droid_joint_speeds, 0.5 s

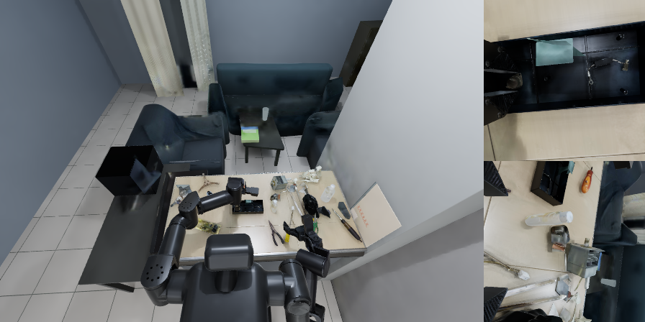R joints 22 -9 -29 -153 10 67 54, 374 -332 123, 78 23 -58, 29 -96 1, 103. L joints -78 4 -90 -66 -2 58 -81, 490 -9 22, -12 2 -99, -99 7 12, 24. Camera -90 -58 1208, 64 2 -77, 2 -100 -1

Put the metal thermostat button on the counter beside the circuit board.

[0.00, 0.00, 0.00, 0.00, 0.00, 0.00, 0.00, 0.00, 0.00, -0.01, 0.00, 0.01, 0.00, 0.00, -0.01, 0.99]
